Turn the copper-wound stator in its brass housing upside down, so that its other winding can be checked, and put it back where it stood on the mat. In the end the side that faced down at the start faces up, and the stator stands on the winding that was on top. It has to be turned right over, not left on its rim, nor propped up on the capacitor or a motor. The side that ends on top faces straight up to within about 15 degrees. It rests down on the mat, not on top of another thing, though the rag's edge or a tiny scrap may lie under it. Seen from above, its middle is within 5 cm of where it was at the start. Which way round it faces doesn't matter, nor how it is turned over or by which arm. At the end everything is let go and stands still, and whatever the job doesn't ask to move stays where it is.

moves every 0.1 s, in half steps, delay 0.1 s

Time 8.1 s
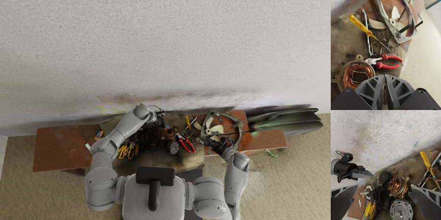C571 R563813306433540562557582509079e574758201 L512831326566573480546440435000e425757279

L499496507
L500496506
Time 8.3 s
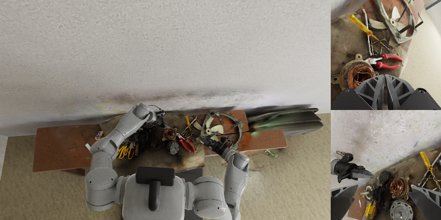C571 R563813306433540562556582509079e574758201 L511831326566573480547440435000e425757279

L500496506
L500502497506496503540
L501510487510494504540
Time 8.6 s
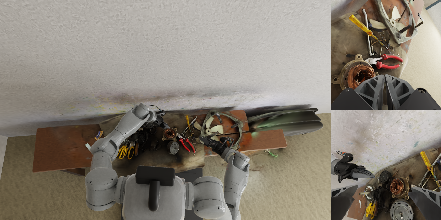C571 R562812306432540562556582509079e574758201 L511831327565573481547441435006e425757278

L503512481515494511540
L504510487521494516540
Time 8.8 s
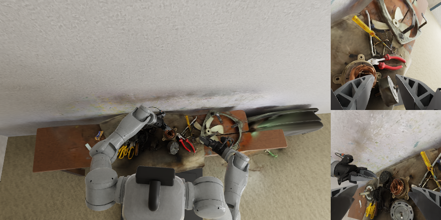C571 R562812306432540562556582509079e574758201 L511832326563576486551446433038e424759275

L509514492527494518534
L510526495531496522519e504516469
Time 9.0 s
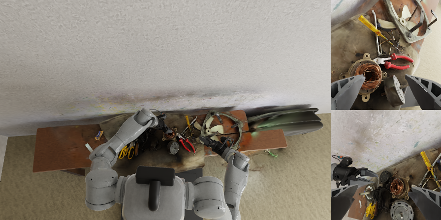C571 R562812306432540562556582509079e574758201 L511834325558581495556456430067e424762270

L511538494531498522505e510514477
L508554488530500527500
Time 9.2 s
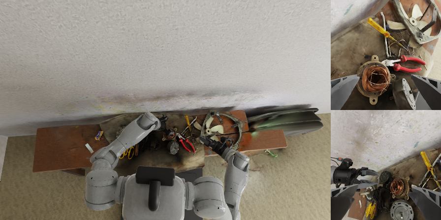C571 R562812306432540562556582509079e574758201 L511837327551586507561470427078e425764267

L510562482525500523500
L512560484521500519500
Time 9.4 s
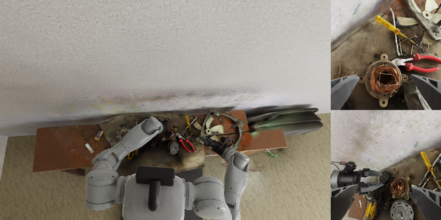C571 R562812306432540562556582509079e574758201 L512842327542589518564485425078e427765264

L502554486515500516500
L505542486509502511500e513502501
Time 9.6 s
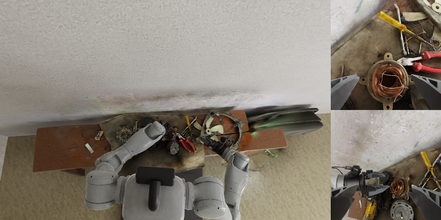C571 R562812306432540562556582509079e574758201 L512848327536590525565495424078e430767262

L502524489505502507500e502498507
L501508493
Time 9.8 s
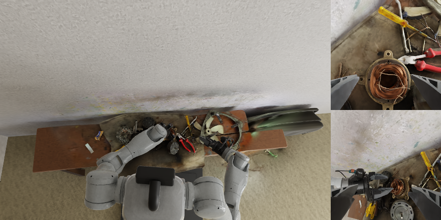C571 R562812306432540562556582509079e574758201 L512851326533590527566499424078e431767262

L501502496
L501502496
